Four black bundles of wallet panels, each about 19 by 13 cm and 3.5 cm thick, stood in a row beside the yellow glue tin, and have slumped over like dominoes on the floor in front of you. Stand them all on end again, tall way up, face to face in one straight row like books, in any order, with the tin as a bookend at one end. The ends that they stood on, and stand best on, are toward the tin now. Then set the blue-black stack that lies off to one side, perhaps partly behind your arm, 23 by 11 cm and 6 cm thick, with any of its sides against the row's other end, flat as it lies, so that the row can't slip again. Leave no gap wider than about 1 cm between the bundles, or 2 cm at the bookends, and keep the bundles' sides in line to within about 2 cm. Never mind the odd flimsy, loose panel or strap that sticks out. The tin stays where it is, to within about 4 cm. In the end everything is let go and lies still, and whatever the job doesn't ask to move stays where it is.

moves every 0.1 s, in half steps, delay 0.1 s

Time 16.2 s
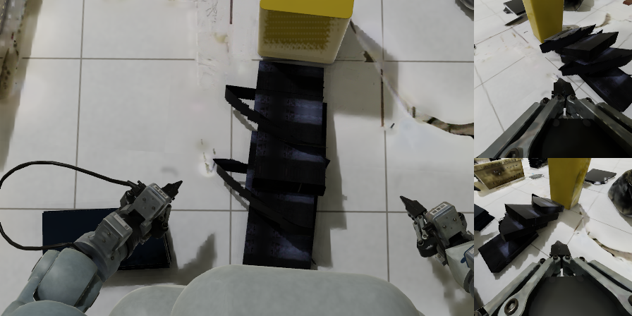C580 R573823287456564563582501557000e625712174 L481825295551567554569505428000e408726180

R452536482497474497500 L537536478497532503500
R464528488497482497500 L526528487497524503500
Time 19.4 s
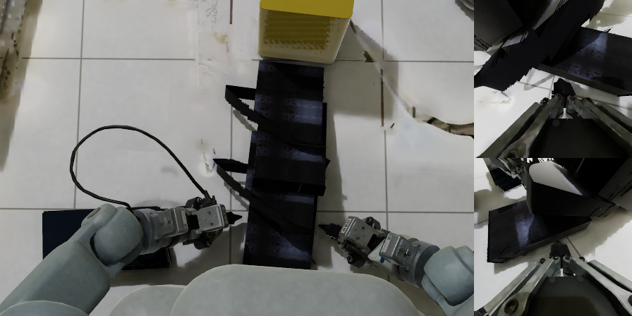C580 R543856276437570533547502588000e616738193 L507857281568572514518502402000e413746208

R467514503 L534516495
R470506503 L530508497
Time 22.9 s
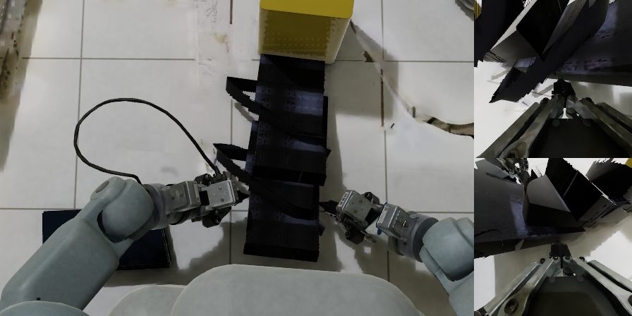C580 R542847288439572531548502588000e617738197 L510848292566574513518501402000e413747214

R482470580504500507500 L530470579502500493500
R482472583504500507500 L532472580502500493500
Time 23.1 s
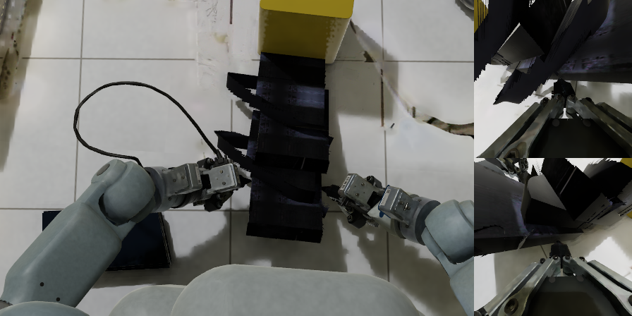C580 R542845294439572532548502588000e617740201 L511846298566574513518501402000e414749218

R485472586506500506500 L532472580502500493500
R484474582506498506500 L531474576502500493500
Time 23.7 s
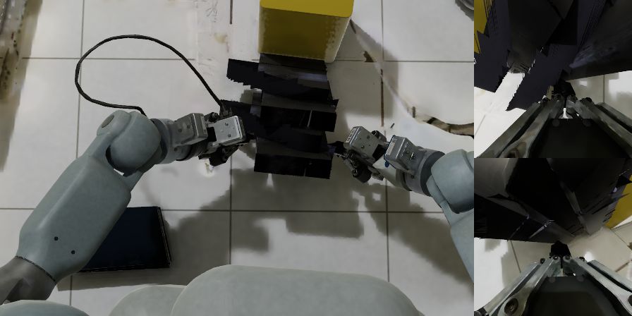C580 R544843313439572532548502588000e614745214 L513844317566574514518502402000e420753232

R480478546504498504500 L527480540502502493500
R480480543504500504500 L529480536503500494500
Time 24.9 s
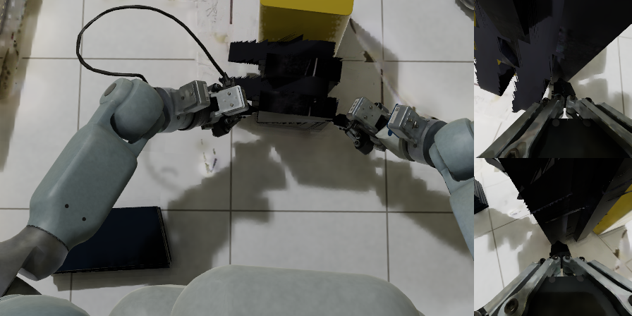C580 R545842325438572533549502587000e611748223 L514843330567573514519502402000e424754241

R477486505504496504500 L526486498
R479486504 L524486496
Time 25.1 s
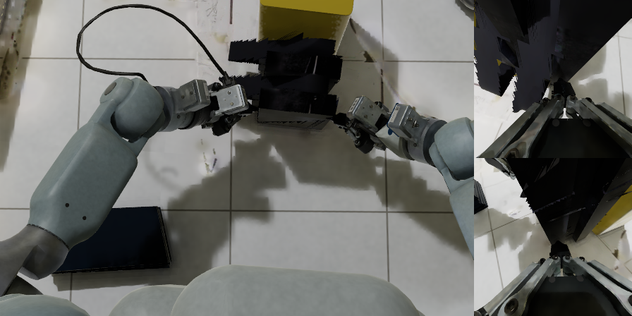C580 R545842326438572533549502587000e611748223 L514843330567573514519502402000e424754242

R479486504 L526486495
R477486502 L526486495
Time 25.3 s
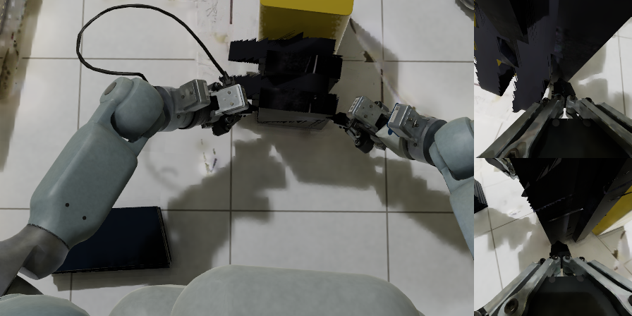C580 R545842326438571533548501588000e611748224 L514843330567573514519502402000e424754242

R477486502 L526486495
R477486502 L526486495
R477486502 L526486495
R477486502 L526486495
R477488502 L526486495
R477486502 L526486495
R477486502 L526486495
R469488505 L514486498
R457488507501500504500 L504486502
R467490509 L497490506
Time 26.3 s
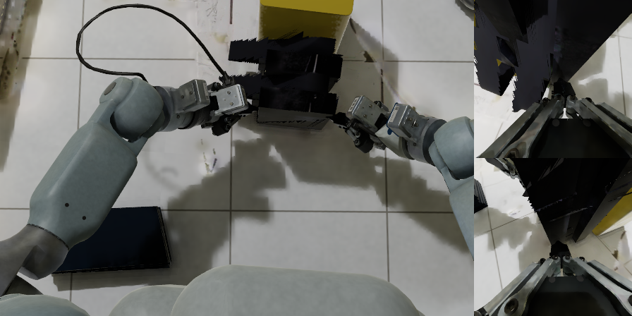C580 R545842326439572533548501587000e611748224 L514843330567573514518502402000e424754242

R480492508503498506500 L495496510
R504496507 L487498504
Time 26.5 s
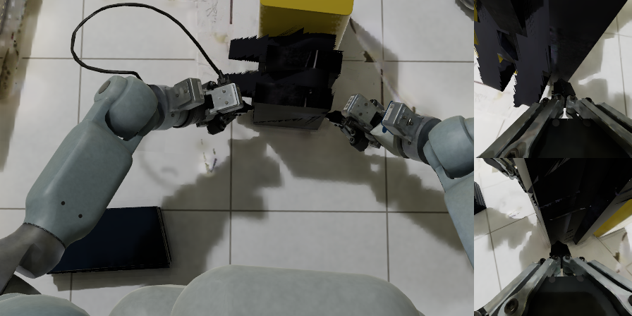C580 R543843327438571533549502587000e610749224 L512844331567573514518502402000e423753242

R521498508 L473500498
R532500528 L463498496
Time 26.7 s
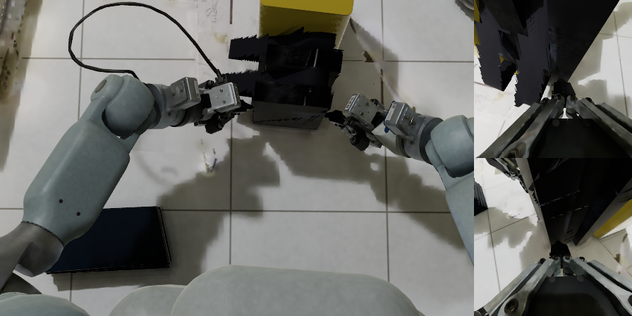C580 R543842327437570533548502588000e610748225 L511843331569571514517502402000e423753242

R537504548 L461500490
R525502564 L478498494
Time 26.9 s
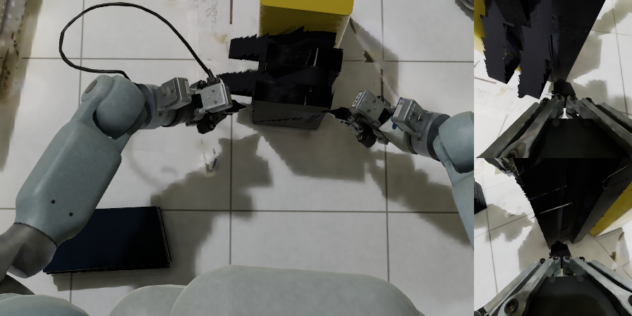C580 R547843330436570533548502588000e610748227 L507843331569571514517502402000e421752242

R512502563 L492498497
R507502554
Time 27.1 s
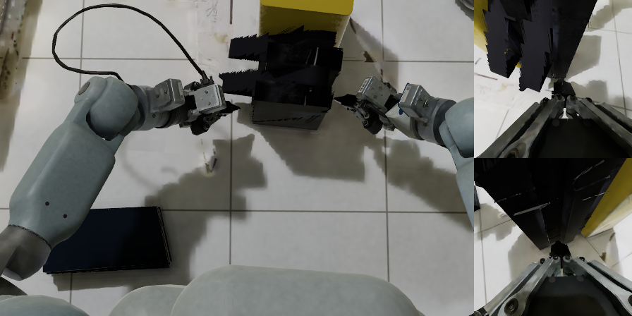C580 R549843336437570533548502588000e609749233 L505843330568572514518502402000e420752241

R505502531
R495502521
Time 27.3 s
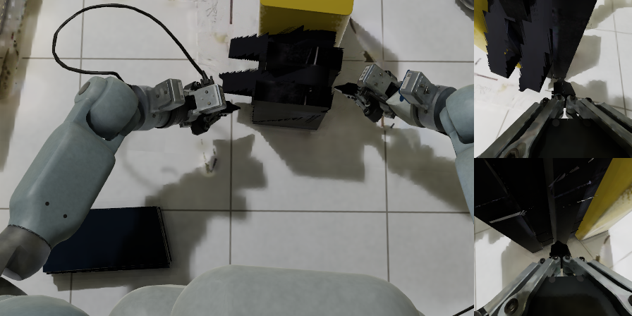C580 R549843341437570533548502588000e608749237 L506843330569572514517502402000e420752241

R483504517
R480502519
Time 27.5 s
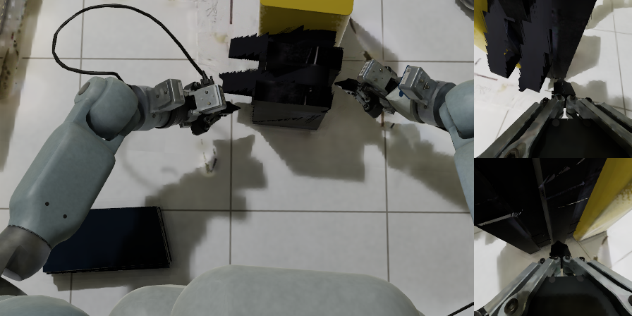C580 R548843343437570533548502588000e607749239 L506843330569571514518502402000e420752241

R488502514
R481498507
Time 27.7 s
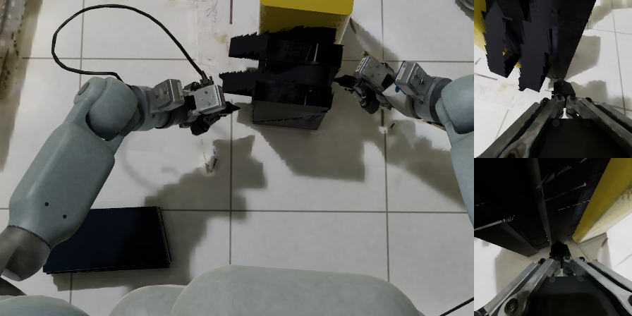C580 R548844344437570533548502588000e606749240 L505843330569571514518502402000e420752241

R477498505
R473496504
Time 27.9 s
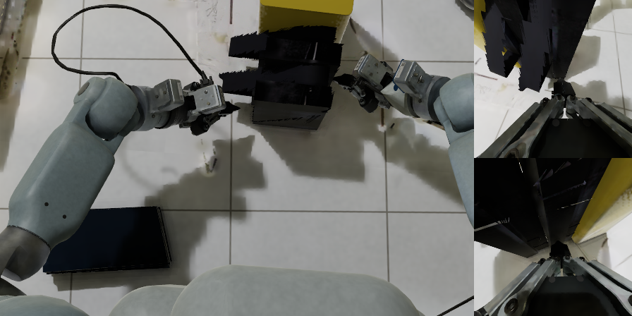C580 R547844345437571533549502587000e605749241 L505843330569571514518502402000e420752241

R472496502
R470496501
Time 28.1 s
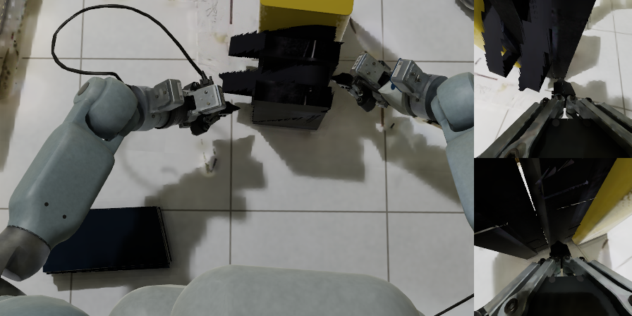C580 R546844345438571534549502587000e605750241 L505843330569571514518502402000e420752241

R470496501
R473494498
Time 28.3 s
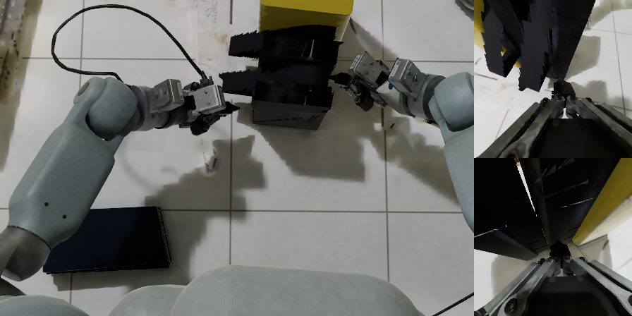C580 R545845346438571534549502587000e604750241 L505843330569571514518502402000e420752241

R482494498
R483494500
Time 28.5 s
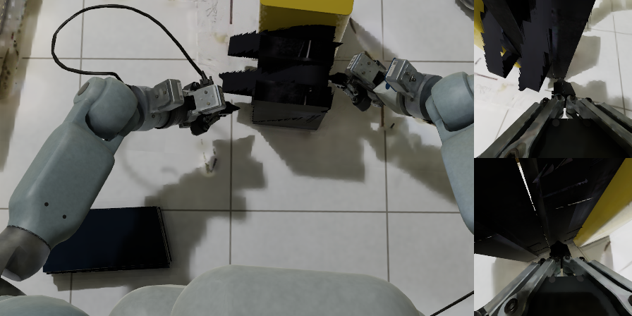C580 R545845346438571534549502587000e604750241 L505843330569571514518502402000e420752241

R484494498
R486494500
R486494500
R487496498
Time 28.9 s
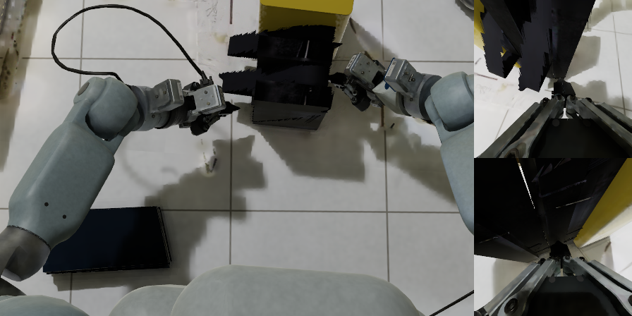C580 R544844346438571534549502587000e604750241 L505843330569571514518502402000e420752241

R489496500
R490496498
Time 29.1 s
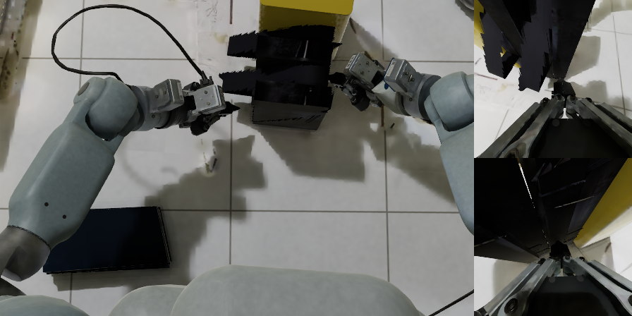C580 R544844346437570534549501587000e604750241 L505843330569571514518502402000e420752241

R492498500
R492498500
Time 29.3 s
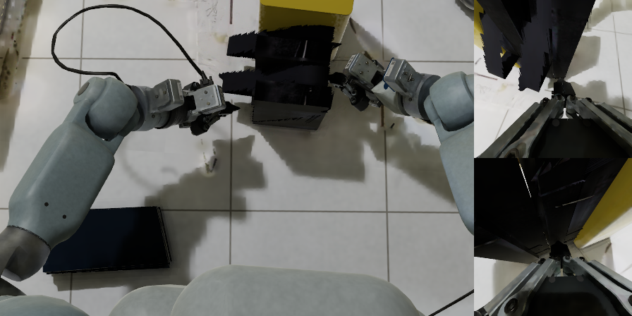C580 R543844346437570534548501588000e603750241 L505843330569571514518502402000e420752241

R493498498
R494498500
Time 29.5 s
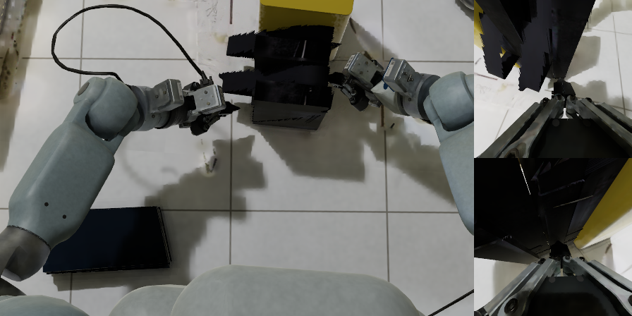C580 R543844346437570534548501588000e603750241 L505843330569571514518502402000e420752241

R496498498
R496500498
R496500498
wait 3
R523494489 L472496496
R549490479 L444490493
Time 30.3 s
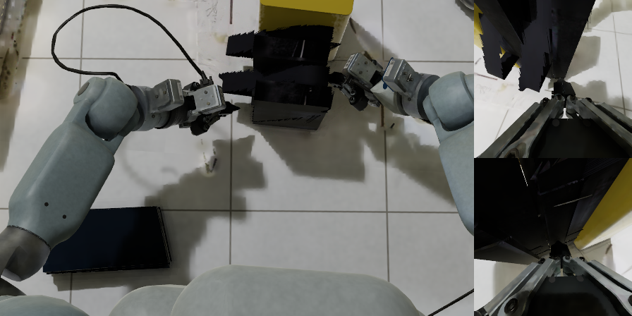C580 R543844345436570533548502588000e604750241 L505843330569571513517502402000e419751240

R549490453500496497500 L428492483500502503500
R537494434499496496500 L437492471
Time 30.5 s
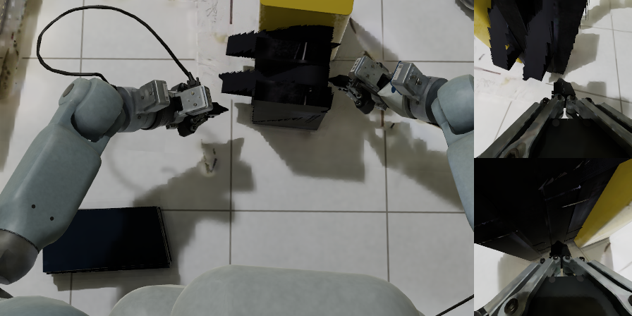C580 R546842343436569533547502588000e606749238 L498842329569571513517502402000e415750239

R516496433497494497500 L451494469
R512496434499494496500 L453494468500500503500
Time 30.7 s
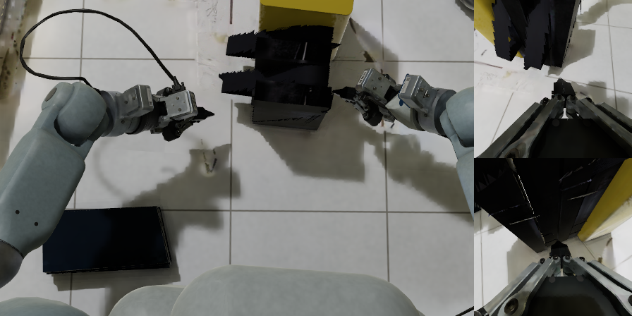C580 R548841336435569531545502589000e610748234 L492841326569572513516502401000e411748236

R509492431500494494500 L453492465500502503500
R508494424499492496500 L449492463
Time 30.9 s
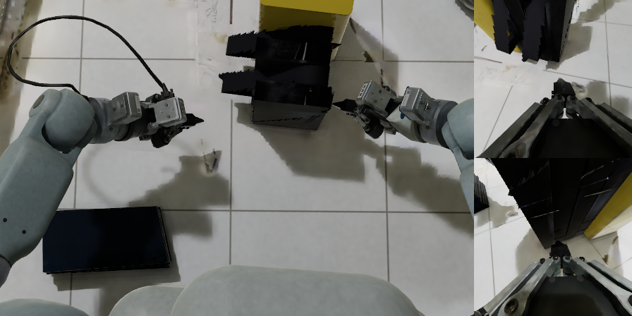C580 R548840330435570530543501590000e612747229 L487840323568572512516502401000e408746233

R503494425499492496500 L447494465500502503500
R500492428499492496500 L446494460
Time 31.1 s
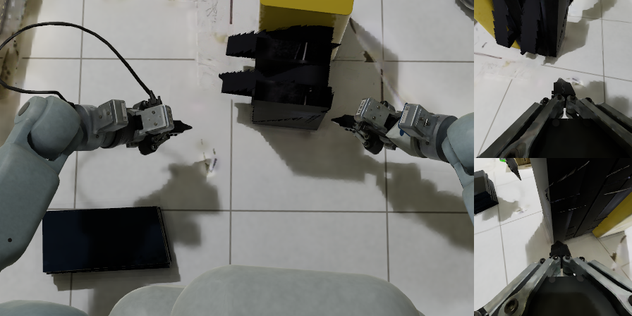C580 R547839322435571527540501592000e615745224 L482839319568573512515502401000e404743230

R498492425500492494500 L446492460500502503500
R489496433500490494500 L443496457498502504500
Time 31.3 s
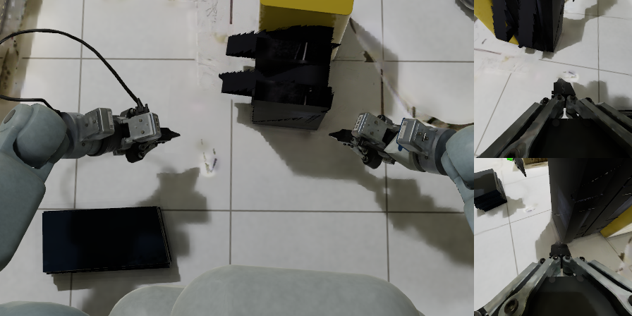C580 R546838315434571525537501593000e617743219 L476839315567573512515502401000e401740227

R475498438500488494500 L442498459498504504500
R469498444500488494500 L440498457
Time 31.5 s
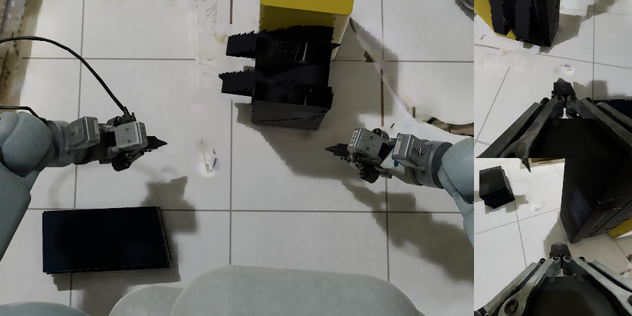C580 R543837308434572523533500594000e619742216 L471838311566574511514502401000e397737224

R485502464499492496500 L462500475
R478504474499492496500 L463502472500502503500
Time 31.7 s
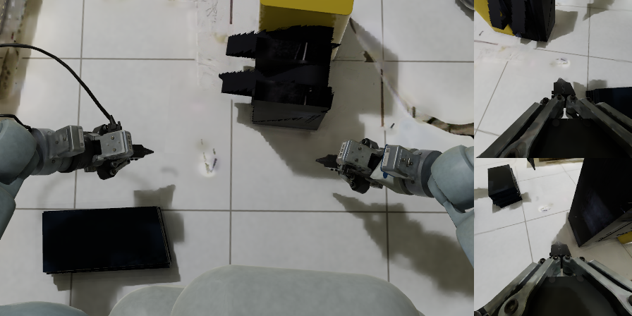C580 R539836303434572520529500596000e619741214 L465838308566575510513502401000e395734222

R464506474499488493500 L453500465500502503500
R443502469500486494500 L435502457498502504500
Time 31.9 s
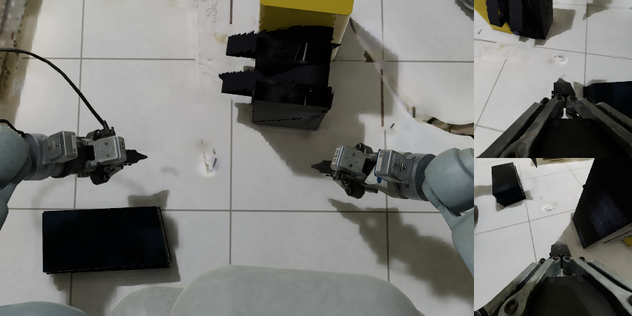C580 R536837301434573517526500597000e619742214 L461838305565575509512502401000e393731220

R468500484500492497500 L461502474
R469502485499492496500 L461504474498502504500
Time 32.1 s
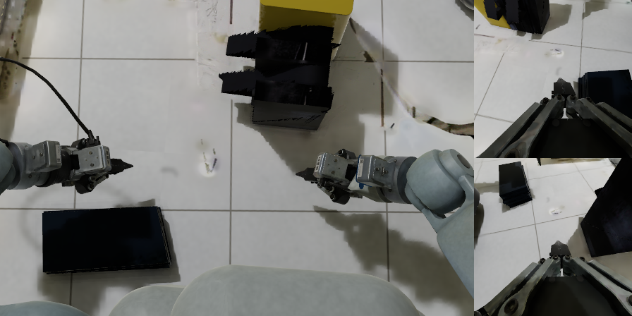C580 R530837297434574514521500598000e617743215 L456838301565576508511502401000e390728218

R459504483500488492500 L450504465
R437500474500484494500 L435504457500502506500
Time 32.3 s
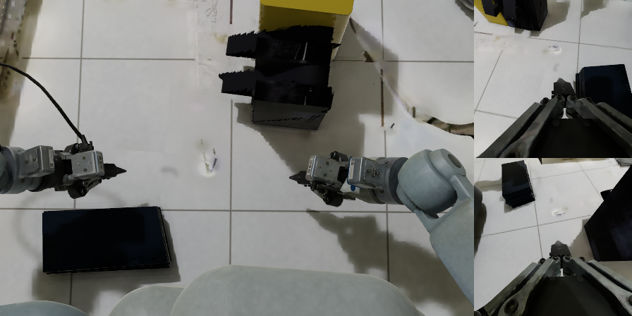C580 R526837296435575512518500598000e616744216 L452838298564576508510502401000e389725217

R465502484500492497500 L458504471
R469504485502492496500 L461504471498502504500
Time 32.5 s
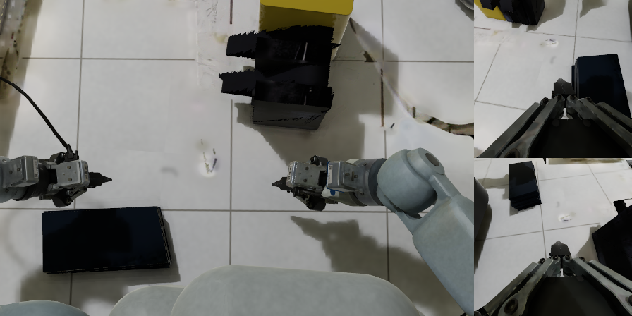C580 R519836293435575508513500599000e614746217 L446838294563578507509502400000e386722216

R461508482502488493500 L451500466
R438502473499486496500 L433504459498502504500
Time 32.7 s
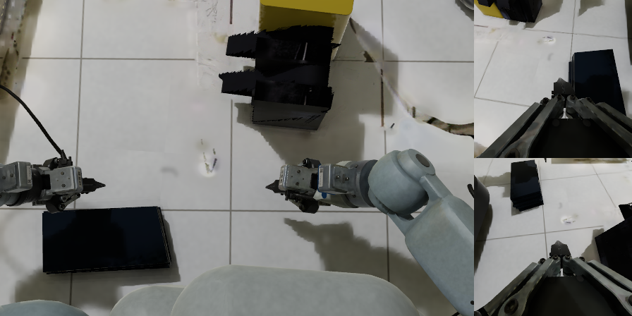C580 R516837291436576506510500600000e612747218 L443838292562578507508502400000e385719215

R468502486499492496500 L457506472
R468504486500492494500 L460504472498502504500
